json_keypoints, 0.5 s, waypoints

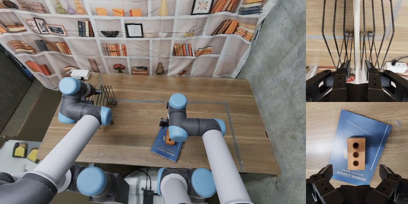R 282 -128 157, 0 0 -100, -11 -99 0, 85. L 462 323 260, 52 0 -85, 0 100 0, 28. Camera -112 -31 1023, 56 1 -83, 1 -100 -1
{"right": {"points": [281.8, -128.5, 276.6, 287.4, -75.8, 156.9, 275.6, -180.0, 156.4]}, "left": {"points": [399.9, 323.0, 362.3, 462.5, 347.2, 259.9, 462.2, 298.9, 259.7]}}

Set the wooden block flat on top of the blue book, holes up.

{"right": {"points": [282.1, -128.5, 276.8, 287.7, -75.8, 157.1, 275.9, -180.1, 156.6]}, "left": {"points": [400.1, 323.4, 438.7, 462.5, 376.0, 336.2, 462.1, 271.1, 335.9]}}
